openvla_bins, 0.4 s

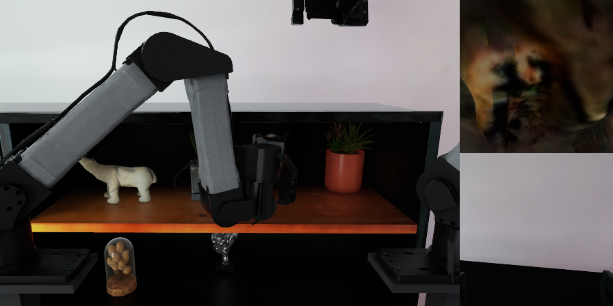R 180 -275 681, -12 0 99, 99 -2 12, 98. L 86 53 749, 18 -19 96, 98 8 -17, 77. Camera 494, 0 -98 -22

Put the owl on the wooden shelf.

128 128 128 128 128 128 254 128 131 129 127 127 132 111
